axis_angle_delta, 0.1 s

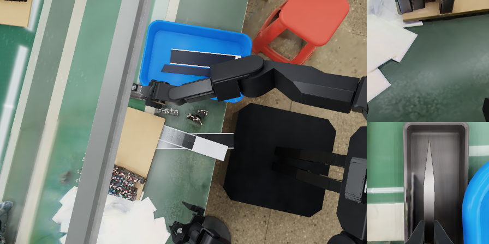R 651 -148 41, 36 -1 -93, -4 -100 0, 8. L 442 283 109, 68 -19 -71, -26 -97 1, 99. Camera 481 -10 1133, 2 -5 -100, -98 -21 0

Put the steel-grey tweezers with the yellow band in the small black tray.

right position: 0.0 0.1 -1.1; gripper: 0.3
left position: 0.0 0.0 0.0; rotation: -0.72 0.69 0.02 0.1; gripper: 9.9
